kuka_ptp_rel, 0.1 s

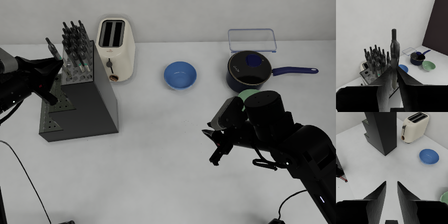R joints 34 72 95 -66 -15 -11, 246 -93 309, 40 61 -68, 79 -61 -8, 21. L joints 13 75 100 -44 49 14, 352 246 440, 77 -60 -23, -61 -79 1, 9. Camera 0 0 902, 44 1 -90, 0 -100 -1

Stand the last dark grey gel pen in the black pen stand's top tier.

R: GRIP(21.7)
L: PTP_REL {A1 0.71, A2 1.24, A3 0.18, A4 0.73, A5 0.87, A6 0.59}
L: GRIP(0.0)
